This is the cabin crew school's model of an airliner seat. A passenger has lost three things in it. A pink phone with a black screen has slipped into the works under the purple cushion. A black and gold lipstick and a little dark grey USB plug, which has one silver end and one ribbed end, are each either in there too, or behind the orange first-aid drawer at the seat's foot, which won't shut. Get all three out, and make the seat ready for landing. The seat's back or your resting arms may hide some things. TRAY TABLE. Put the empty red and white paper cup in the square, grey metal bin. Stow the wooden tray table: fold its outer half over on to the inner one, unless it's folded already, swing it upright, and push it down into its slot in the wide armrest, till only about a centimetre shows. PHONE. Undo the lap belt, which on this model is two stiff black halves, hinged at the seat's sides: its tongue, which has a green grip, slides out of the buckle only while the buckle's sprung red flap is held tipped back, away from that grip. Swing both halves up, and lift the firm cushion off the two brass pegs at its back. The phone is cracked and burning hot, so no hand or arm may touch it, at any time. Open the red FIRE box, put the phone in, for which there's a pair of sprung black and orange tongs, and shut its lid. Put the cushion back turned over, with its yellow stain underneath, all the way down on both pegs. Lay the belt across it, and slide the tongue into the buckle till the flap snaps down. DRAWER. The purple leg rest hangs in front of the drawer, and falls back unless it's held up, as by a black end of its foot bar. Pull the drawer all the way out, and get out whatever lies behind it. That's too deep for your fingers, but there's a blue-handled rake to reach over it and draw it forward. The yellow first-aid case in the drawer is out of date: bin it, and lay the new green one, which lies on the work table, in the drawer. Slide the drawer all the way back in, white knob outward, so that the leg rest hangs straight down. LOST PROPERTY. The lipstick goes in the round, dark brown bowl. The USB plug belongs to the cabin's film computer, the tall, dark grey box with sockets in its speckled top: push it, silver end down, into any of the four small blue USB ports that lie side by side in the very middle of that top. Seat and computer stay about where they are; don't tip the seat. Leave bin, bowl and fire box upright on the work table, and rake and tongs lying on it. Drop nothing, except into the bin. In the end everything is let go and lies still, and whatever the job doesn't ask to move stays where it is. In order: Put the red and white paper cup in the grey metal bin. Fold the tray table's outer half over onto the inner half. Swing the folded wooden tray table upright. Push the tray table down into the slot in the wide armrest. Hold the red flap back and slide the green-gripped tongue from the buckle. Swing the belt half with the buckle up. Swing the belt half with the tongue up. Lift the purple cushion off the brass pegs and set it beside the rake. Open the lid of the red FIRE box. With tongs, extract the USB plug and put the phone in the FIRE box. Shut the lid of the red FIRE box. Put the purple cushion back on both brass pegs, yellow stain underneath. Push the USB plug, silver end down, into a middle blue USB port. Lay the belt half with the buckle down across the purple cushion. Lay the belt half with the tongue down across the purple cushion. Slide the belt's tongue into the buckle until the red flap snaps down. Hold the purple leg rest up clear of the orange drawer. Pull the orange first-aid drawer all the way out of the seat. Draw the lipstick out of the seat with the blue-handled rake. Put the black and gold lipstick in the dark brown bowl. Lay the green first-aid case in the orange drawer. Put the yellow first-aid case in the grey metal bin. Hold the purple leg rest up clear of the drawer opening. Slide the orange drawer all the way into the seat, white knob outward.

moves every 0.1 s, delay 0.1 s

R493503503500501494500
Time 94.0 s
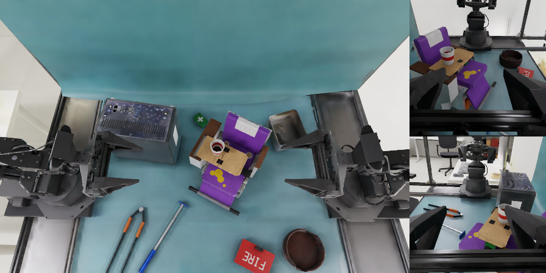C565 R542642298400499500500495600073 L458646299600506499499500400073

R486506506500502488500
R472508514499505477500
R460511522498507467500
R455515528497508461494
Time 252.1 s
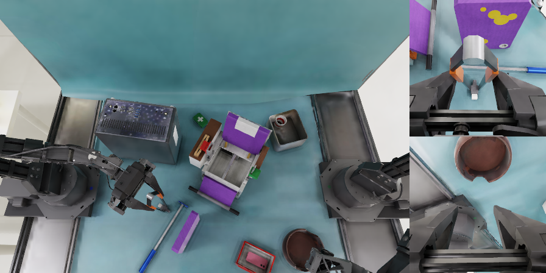C565 R572672246513595529410499544044 L463685282566564461449501414042

L494515497497499506500
L494515497497499506500
L495514497497499506500
L495514497497499506500
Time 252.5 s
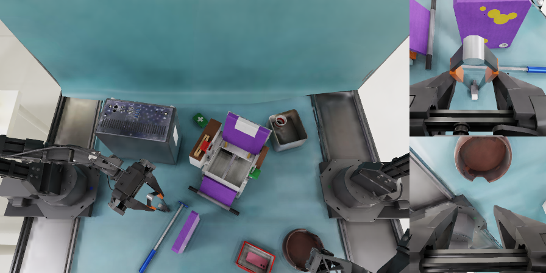C565 R572672246513595529410499544044 L463685282566564461449501414042

L495514497497498506500
L496514497497498505500
L495514497497499505500
L495514497497499505500
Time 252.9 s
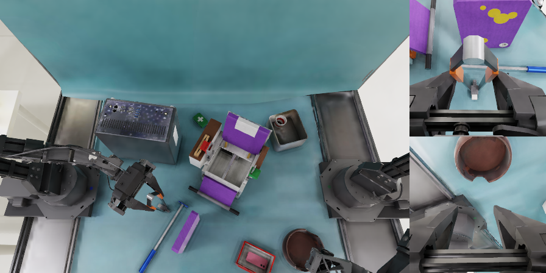C565 R572672246513595529410499544044 L463685282566564461449501414042

L495514497497499505500
L494514497497499506500
L494514497497498506500
L495514498497498506500
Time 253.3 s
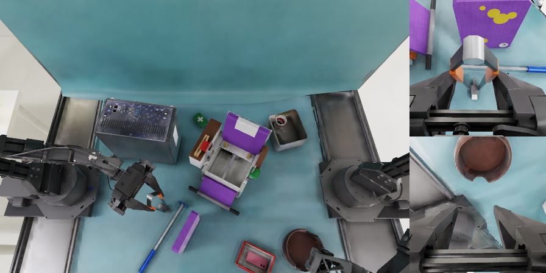C565 R572672246513595529410499544044 L463686282566564461449501414042

L495513497497499505500
L495513497497499505500
L495513497497499505500
L495513497497499505500
L495513497497499505500
L495513497497499505500
L495514497497499505500
L495514497497499505500
L495514498497498506500
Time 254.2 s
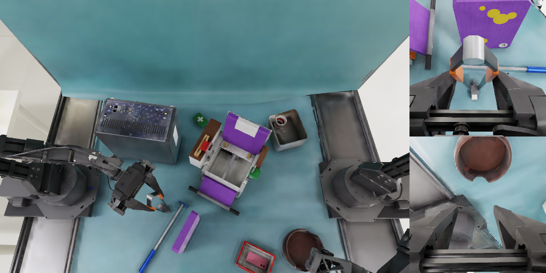C565 R572672246513595529410499544044 L463685282566564461449501414042

L494514498497498506500
L495514498497499505500
L495513497497499505500
L495514497497498506500
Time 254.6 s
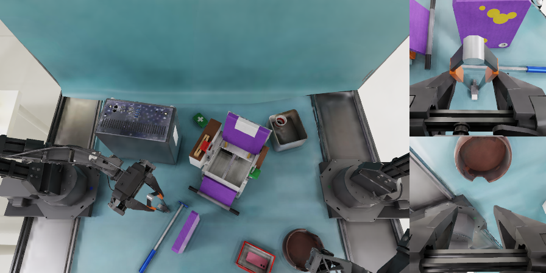C565 R572672246513595529410499544044 L463686282566564461449501414042

L495514498497498506500
L495514498497499505500
L495513497497499505500
L495514497497498505500
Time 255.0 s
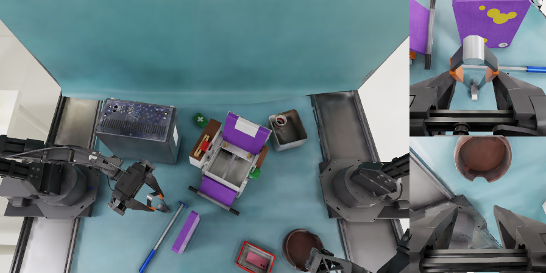C565 R572672246513595529410499544044 L463686282566564461449500414042

L495514498497498506500
L495515498497499505500
L495517497497499505500
L494517497497499506500
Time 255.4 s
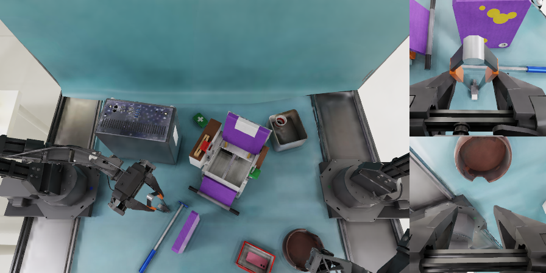C565 R572672246513595529410499544044 L463686282566564461448501414042

L494516498497498506500
L494515498497498506500
L494515498497498506500
L494515498497498506514
